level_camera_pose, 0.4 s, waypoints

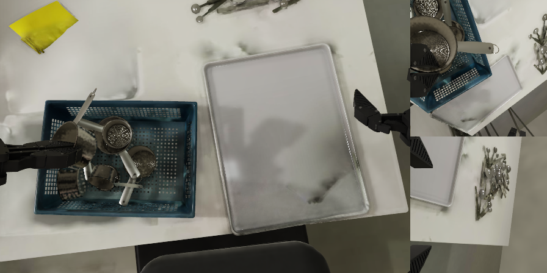R 314 716 253, -29 58 76, 93 -1 36, 108. L -267 669 104, 69 70 18, 67 -53 -52, 7. Camera 862, -4 98 19, 100 4 0
R578679313471558576593499536108 L433667276569570518567447448007

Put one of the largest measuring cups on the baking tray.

L466668291554582520570470435000
